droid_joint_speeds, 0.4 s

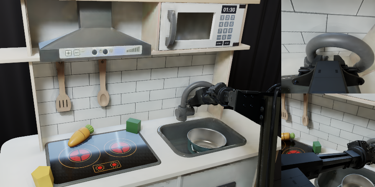R joints -27 18 2 44 17 -57, 448 -197 129, 83 -19 -52, -17 -98 9, 25. Camera -185 331 480, 83 -42 -38, -44 -90 4

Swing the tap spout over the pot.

[0.02, 0.08, -0.10, -0.11, 0.01, 0.12, 0.49]
